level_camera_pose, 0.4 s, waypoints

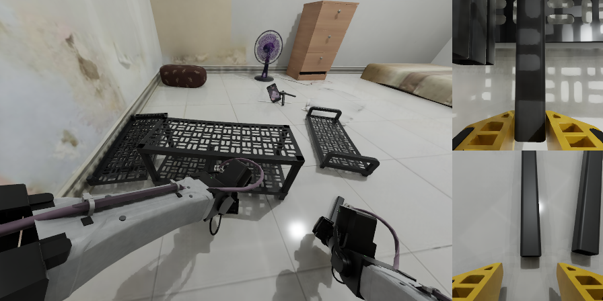R 358 502 190, 48 70 53, 74 1 -67, 45. L -2 463 269, 3 87 49, 100 1 -7, 22. Camera 547, 2 65 76, 100 -3 0
R590625297548570553574501433045 L500616317503587549600501493022

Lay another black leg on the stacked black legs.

R590625297548570553574501433046 L500614320502586551600501494000
